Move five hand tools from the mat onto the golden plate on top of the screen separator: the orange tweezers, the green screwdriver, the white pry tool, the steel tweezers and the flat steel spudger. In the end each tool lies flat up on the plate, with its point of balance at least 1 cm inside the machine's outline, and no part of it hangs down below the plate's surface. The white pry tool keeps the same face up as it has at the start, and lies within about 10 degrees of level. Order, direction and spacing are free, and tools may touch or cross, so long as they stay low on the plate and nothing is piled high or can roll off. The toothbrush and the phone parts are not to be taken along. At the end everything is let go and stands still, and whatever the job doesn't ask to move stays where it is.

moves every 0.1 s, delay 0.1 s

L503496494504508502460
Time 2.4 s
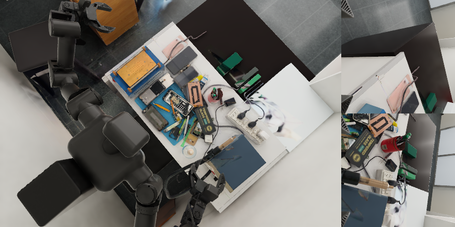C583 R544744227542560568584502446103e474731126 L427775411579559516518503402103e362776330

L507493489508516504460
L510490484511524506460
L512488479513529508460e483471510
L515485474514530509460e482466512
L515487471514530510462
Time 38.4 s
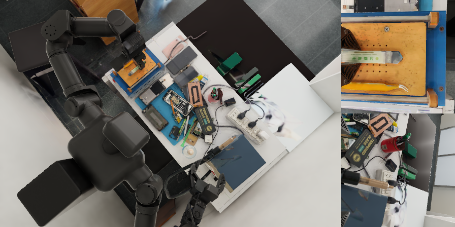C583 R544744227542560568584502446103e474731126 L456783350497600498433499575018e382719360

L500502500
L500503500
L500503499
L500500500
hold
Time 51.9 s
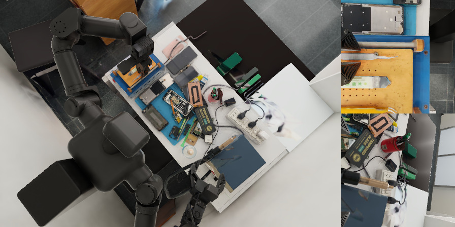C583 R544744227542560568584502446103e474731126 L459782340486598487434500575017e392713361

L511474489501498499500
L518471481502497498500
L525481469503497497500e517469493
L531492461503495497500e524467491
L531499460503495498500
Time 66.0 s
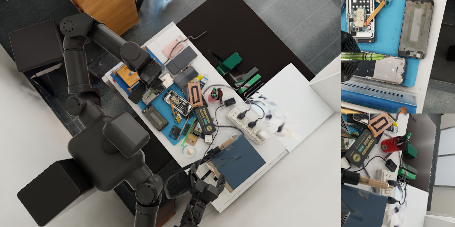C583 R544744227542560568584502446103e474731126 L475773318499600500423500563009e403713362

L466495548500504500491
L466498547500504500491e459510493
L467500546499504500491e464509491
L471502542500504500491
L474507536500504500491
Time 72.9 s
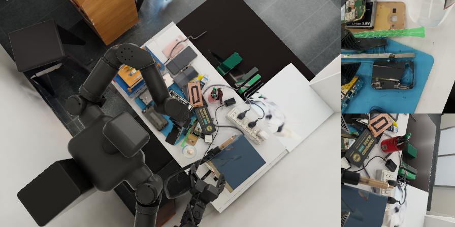C583 R544744227542560568584502446103e474731126 L517805272512599494412514546017e459708336

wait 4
L501502500500499499500
L501504500
L500506499
L501507500e502513503
L501507500e502515504
L499506498
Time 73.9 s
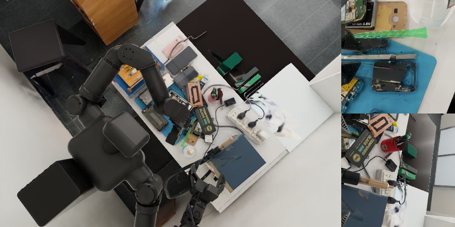C583 R544744227542560568584502446103e474731126 L518807273513599495412514546017e459710337

L500505499
L501505500
L500506500e501512502
L500505499e501514503
L498504497
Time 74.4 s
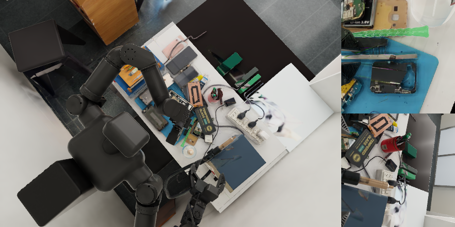C583 R544744227542560568584502446103e474731126 L518809273513599495412514546017e460714338

L499503498
L500503500
L500503500
L500504500e500512503
L500504500e500514503
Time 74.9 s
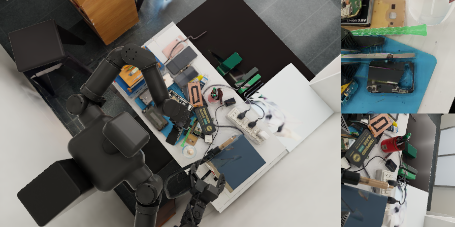C583 R544744227542560568584502446103e474731126 L518811272513599494412514546017e460717338

L498505498
L500500500
hold
hold
hold
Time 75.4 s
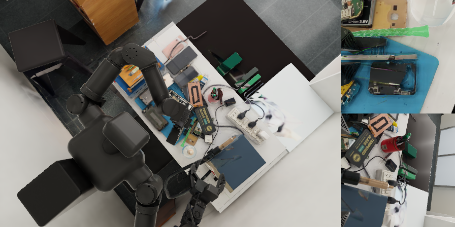C583 R544744227542560568584502446103e474731126 L518811273513599494412515545017e460719339

L500501499500500499483
L500501499500500499483
L499501500500500500490
L499501500500500500491
L499498500500500500491
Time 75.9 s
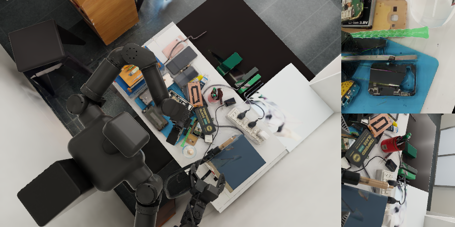C583 R544744227542560568584502446103e474731126 L519810272514599494412515545009e459719340

L499494500500500500491
L500485500
L503478500e497498503
L504484500e498502503
L503495499
hold
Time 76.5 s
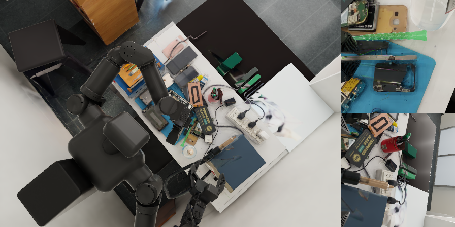C583 R544744227542560568584502446103e474731126 L518805273513599494412515546009e458718341

L502498500
L502498500
L502498499
hold
hold
hold
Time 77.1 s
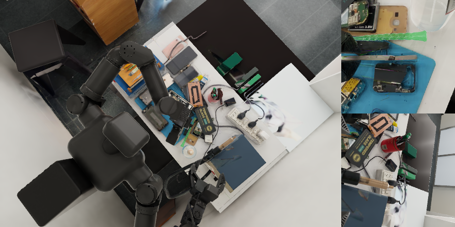C583 R544744227542560568584502446103e474731126 L518805273514599494412515545009e458718341

hold
L498491503
L495482506
L490470513501501501491
L486463518501503501491
L482461526501504500491
L476462533501504501491
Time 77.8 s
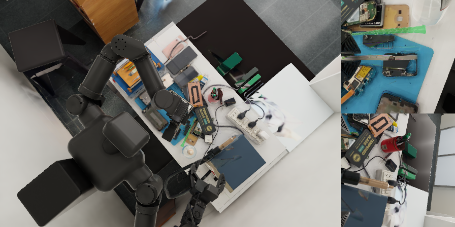C583 R544744227542560568584502446103e474731126 L513793278512599494414513549009e450713346

L471469538500505502491
L469476541500505501491
L467482543501504502491
L466483543501504502491
L466485543500504502491
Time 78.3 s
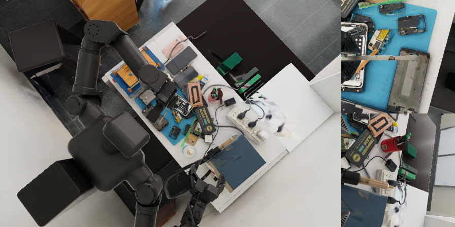C583 R544744227542560568584502446103e474731126 L496780297507600494419509558009e427709357

L465486543500504502491
L466487544501503501491
L467488544501503501491
L467491545500504502491
L468493546500504502491
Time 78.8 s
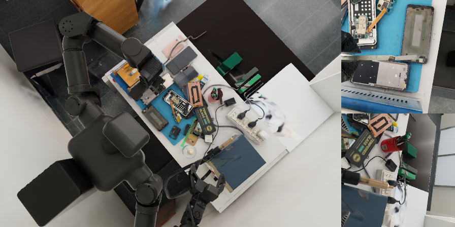C583 R544744227542560568584502446103e474731126 L478773318502600495425505566009e403713362

L469496545500503502491e465505497
L471498543500504503491e471503495
L475501540501504502491
L479507535500504502491
L484514525500502502491
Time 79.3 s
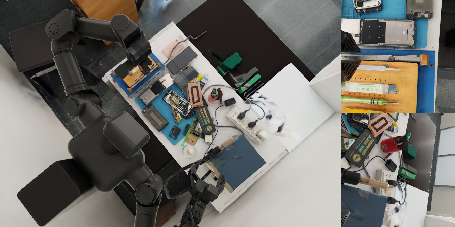C583 R544744227542560568584502446103e474731126 L464772340498600496432501573009e388717361

L489519517500501502491
L493518508e496498499
L496516503e497496498
L498505503
hold
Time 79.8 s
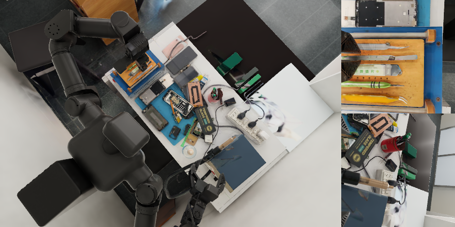C583 R544744227542560568584502446103e474731126 L460780346496600496433500575009e385718361

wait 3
L500502500
L500504500
L500506500
L499507499
L499506499
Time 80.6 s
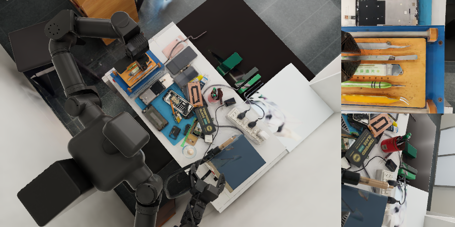C583 R544744227542560568584502446103e474731126 L460781346496600497433500575009e385718361

L499506499e499495499
L499505499e499493499
L500500500
hold
hold
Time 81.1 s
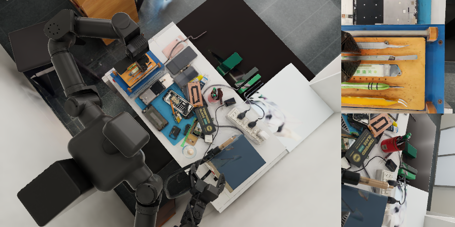C583 R544744227542560568584502446103e474731126 L460783346496600496433500575009e385717361

hold
hold
L500501500500500500514
L500501500499500500507
hold
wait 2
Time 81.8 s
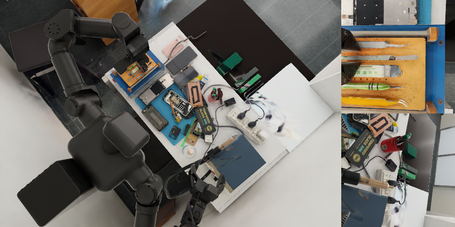C583 R544744227542560568584502446103e474731126 L460783346496600496433500575016e385717361

hold
L500491501
L500483501
L503472507
L504466511
L506467516
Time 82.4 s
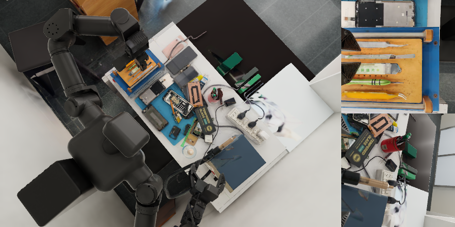C583 R544744227542560568584502446103e474731126 L460776347495600495434501575016e386715360

L506470519e507477496
L506476518e507475495
L505479518
L504485514
L503490511
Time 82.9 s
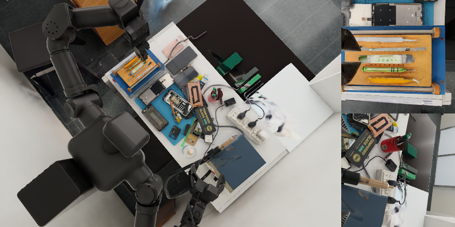C583 R544744227542560568584502446103e474731126 L462764355496600495434501575016e390707359

L501495506e503488496
L500498503e501489496
L500497503
L501498501
hold
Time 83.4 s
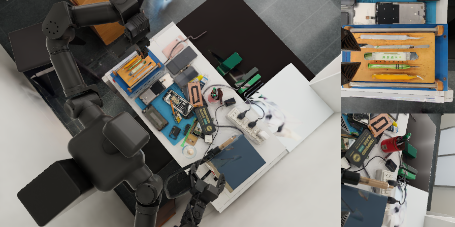C583 R544744227542560568584502446103e474731126 L463762357496600495434501575016e391703358

hold
hold
hold
hold
hold
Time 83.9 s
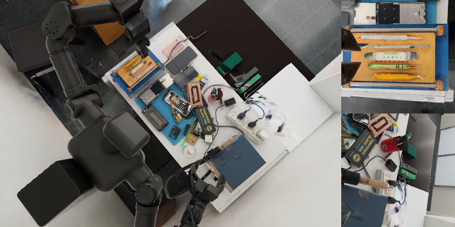C583 R544744227542560568584502446103e474731126 L463762357496600496434500575016e391703358

hold
hold
hold
hold
hold
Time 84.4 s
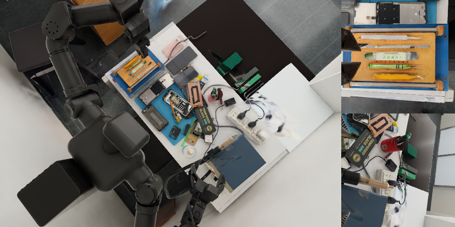C583 R544744227542560568584502446103e474731126 L463762357496600496434500575016e391703358

hold
hold
hold
hold
hold
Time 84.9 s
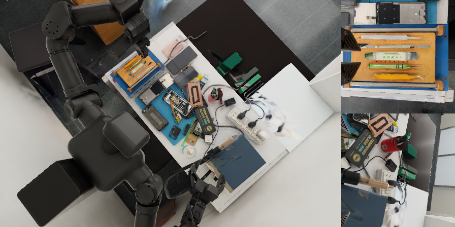C583 R544744227542560568584502446103e474731126 L463762357496600496434500575016e391703358

done
